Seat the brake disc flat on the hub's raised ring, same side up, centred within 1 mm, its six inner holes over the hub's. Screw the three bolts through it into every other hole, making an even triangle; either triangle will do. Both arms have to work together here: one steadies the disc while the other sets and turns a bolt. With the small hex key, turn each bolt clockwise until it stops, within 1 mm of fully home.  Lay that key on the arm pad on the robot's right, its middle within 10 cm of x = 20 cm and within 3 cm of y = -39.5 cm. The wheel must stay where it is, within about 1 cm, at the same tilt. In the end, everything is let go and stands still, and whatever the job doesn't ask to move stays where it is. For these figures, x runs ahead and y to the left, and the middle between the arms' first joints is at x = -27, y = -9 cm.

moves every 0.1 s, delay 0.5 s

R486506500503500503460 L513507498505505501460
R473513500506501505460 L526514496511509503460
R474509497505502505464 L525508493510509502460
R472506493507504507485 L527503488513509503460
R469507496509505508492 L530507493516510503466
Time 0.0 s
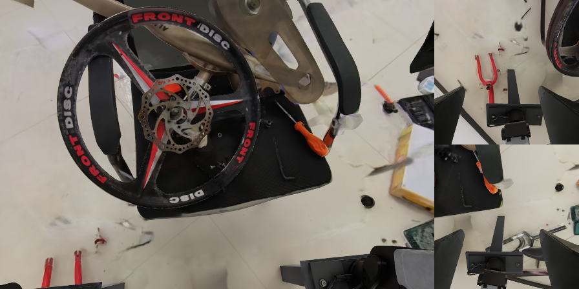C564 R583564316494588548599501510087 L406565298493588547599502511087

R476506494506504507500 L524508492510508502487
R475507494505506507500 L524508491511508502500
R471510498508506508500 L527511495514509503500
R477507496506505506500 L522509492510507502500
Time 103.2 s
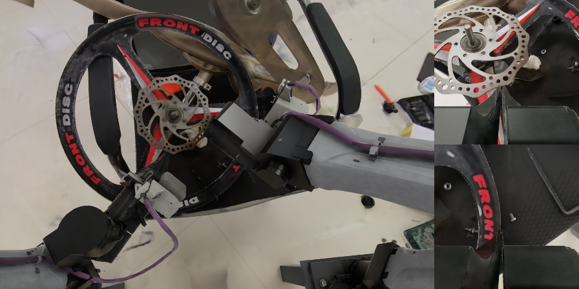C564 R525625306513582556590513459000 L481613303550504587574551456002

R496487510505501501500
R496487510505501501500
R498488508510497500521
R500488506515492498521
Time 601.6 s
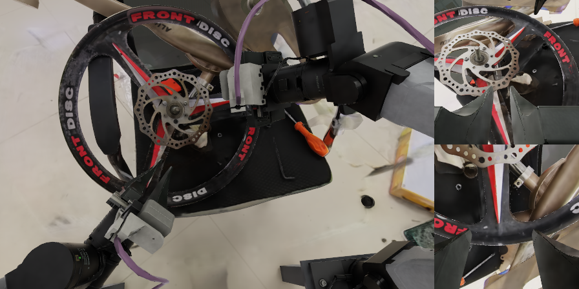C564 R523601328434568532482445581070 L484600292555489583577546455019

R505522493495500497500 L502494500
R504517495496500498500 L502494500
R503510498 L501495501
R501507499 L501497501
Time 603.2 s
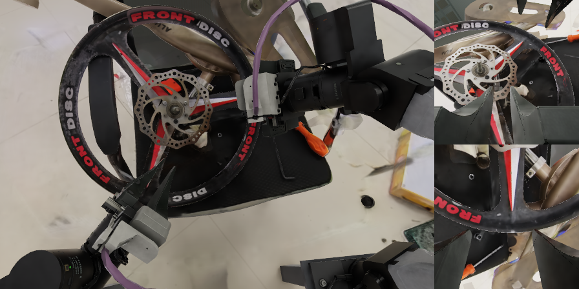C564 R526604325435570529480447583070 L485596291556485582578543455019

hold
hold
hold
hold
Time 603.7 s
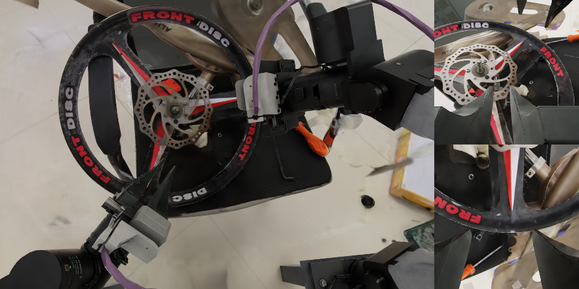C564 R526604325435570529480447583070 L485596291556485582578543455019

done
